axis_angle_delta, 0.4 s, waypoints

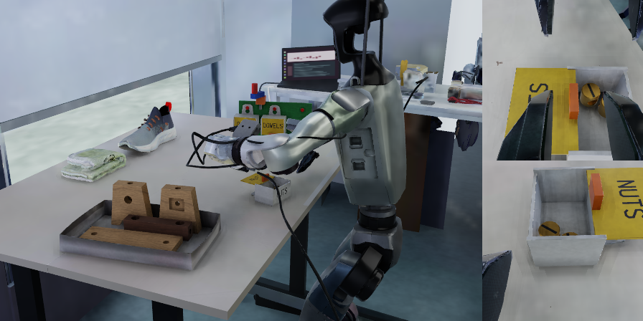R 188 7 66, 17 85 -50, 98 -19 0, 74. L 224 95 94, -17 -86 -48, -98 19 1, 24. Camera -339 1240 549, 45 -83 -33, -88 -47 0

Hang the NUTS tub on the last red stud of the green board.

right position: -0.3 1.3 -1.8; rotation: 0.01 0.12 0.99 1.1; gripper: 7.5
left position: -0.3 -2.2 -2.5; rotation: -0.18 -0.19 0.97 0.5; gripper: 2.4
